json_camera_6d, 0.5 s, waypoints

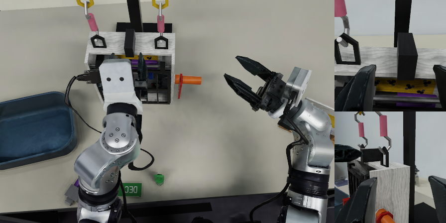R 124 -77 547, -81 -58 -3, 53 -77 36, 41. L -75 -98 550, 1 -86 50, 100 1 0, 45. Camera 709, 0 -41 -91
{"right": {"position": [0.124, -0.077, 0.547], "rotation": [0.233, -0.280, -0.931, 0.531, -0.765, 0.363], "gripper": 0.041}, "left": {"position": [-0.075, -0.098, 0.550], "rotation": [0.001, -0.505, -0.863, 1.000, 0.009, -0.004], "gripper": 0.045}}

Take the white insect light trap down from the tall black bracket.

{"right": {"position": [0.123, -0.077, 0.546], "rotation": [0.235, -0.280, -0.931, 0.525, -0.769, 0.364], "gripper": 0.040}, "left": {"position": [-0.069, -0.128, 0.570], "rotation": [0.011, -0.497, -0.867, 1.000, 0.028, -0.003], "gripper": 0.044}}
